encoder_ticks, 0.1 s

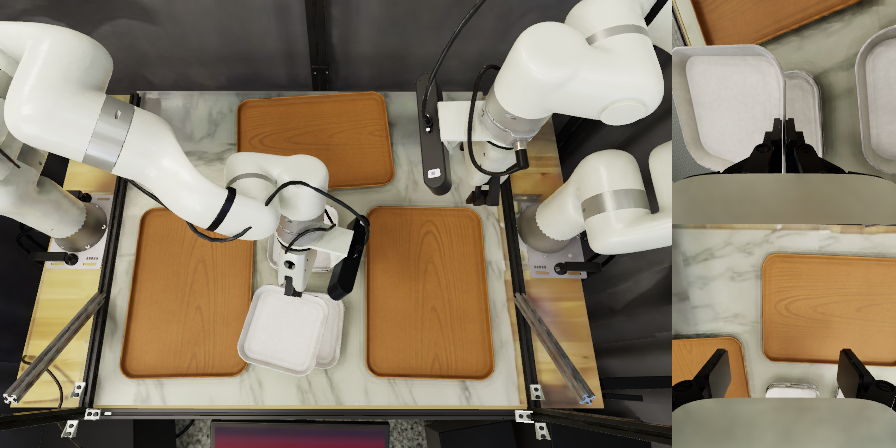R joints 1 -45 -44 0 90 0, -5 -281 295, 2 -1 -100, -100 -2 -2, 89. L joints -7 19 -74 -29 61 24, -161 24 109, -41 11 -91, 88 -23 -42, 3. Camera -328 -59 954, 34 0 -94, 1 -100 0
2063,1535,1546,2049,3068,2045,89,1970,2269,1210,1713,2738,2317,3

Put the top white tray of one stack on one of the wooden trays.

2063,1535,1546,2049,3068,2045,89,1970,2269,1212,1715,2739,2315,0
